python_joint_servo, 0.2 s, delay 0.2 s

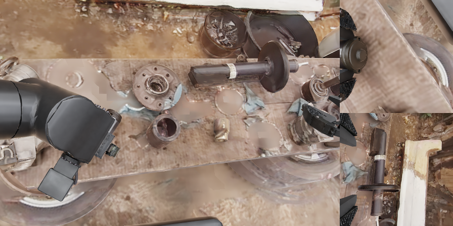R joints 22 -15 -33 -154 -9 73 38, 376 -337 224, 80 21 -57, 25 -97 -1, 82. L joints 90 131 52 -114 -67 -28 -40, 345 174 17, 21 -10 -97, 54 84 3, 48. Camera 149 197 713, 35 -29 -89, -11 -96 27
right.servo_j([0.387, -0.259, -0.575, -2.689, -0.163, 1.282, 0.658])
right.gripper.move(0.082)
left.servo_j([1.576, 2.290, 0.914, -1.986, -1.176, -0.487, -0.697])
left.gripper.move(0.048)

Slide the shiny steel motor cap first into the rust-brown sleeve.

left.servo_j([1.563, 2.279, 0.916, -2.003, -1.165, -0.495, -0.704])
left.gripper.move(0.006)
